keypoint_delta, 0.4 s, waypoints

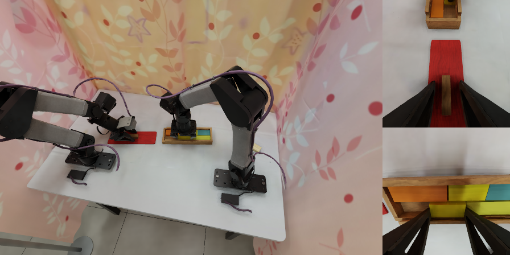R -33 676 457, 0 100 5, 100 0 -3, 58. L -273 684 469, 64 77 -1, 0 -2 -100, 42. Camera 707, 0 80 60, 100 0 0

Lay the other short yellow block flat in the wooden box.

R504495501508499498486500500 L501501501499500496500498505
